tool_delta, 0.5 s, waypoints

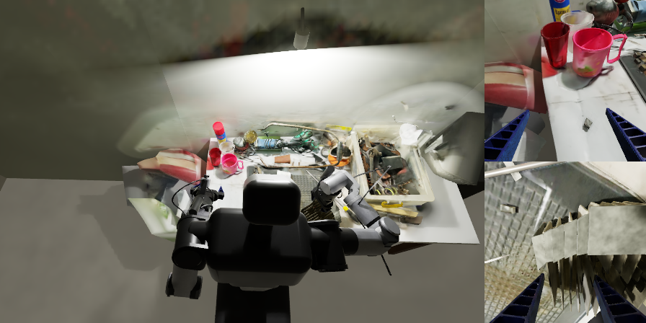R 380 1293 424, 0 100 1, 49 0 -87, 62. L -176 1245 516, 13 56 82, 98 3 -17, 103. Camera 1369, -1 88 47, 100 1 0

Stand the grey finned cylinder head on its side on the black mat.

R500504500500500500451
